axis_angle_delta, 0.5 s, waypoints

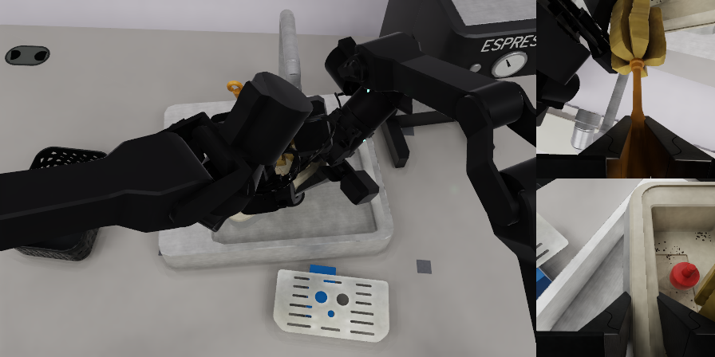R 357 -36 106, -36 59 -72, 79 60 10, 21. L 367 23 255, 85 -11 -52, -5 96 -27, 12. Camera -4 -6 710, 52 2 -85, 4 -100 0

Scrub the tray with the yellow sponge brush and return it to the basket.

right position: 0.1 -0.2 -0.2; rotation: -0.86 0.35 -0.36 0.2; gripper: 0.0
left position: -1.2 1.8 2.0; rotation: -0.46 -0.30 0.84 0.4; gripper: 0.0
